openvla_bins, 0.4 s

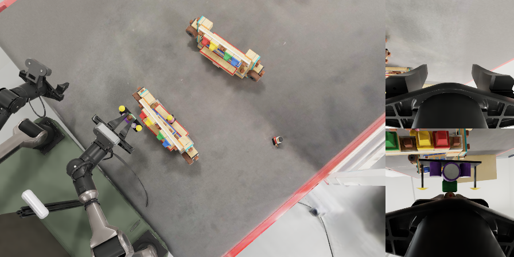R -204 -31 1225, 61 -71 36, -76 -66 -1, 19. L -475 -169 1321, 32 -40 86, -85 -53 7, 84. Camera 1498, 0 -14 -99

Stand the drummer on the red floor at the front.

138 149 156 118 125 133 43 128 128 128 128 128 128 248
